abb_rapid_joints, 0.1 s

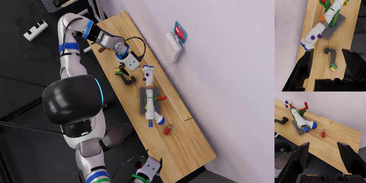R joints 18 -117 51 -22 73 -47 11, 203 -213 211, 63 54 -56, 65 -76 0, 60. L joints -67 95 -78 -28 -54 26 -27, 237 177 200, 29 -40 -87, -92 -38 -13, 60. Camera 148 -161 1067, 8 26 -96, 95 -30 0
T_ROB_R: MoveAbsJ [18.0,-117.0,50.7,-21.8,72.9,-47.3,11.1], vmax, fine, tool0;
T_ROB_R: g_MoveTo 59.6;
T_ROB_L: MoveAbsJ [-66.5,95.2,-77.5,-27.6,-54.2,26.3,-27.5], vmax, fine, tool0;
T_ROB_L: g_MoveTo 60.2;

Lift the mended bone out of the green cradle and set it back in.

T_ROB_L: MoveAbsJ [-49.6,110.1,-85.3,-24.1,-64.0,-11.4,-21.6], vmax, fine, tool0;
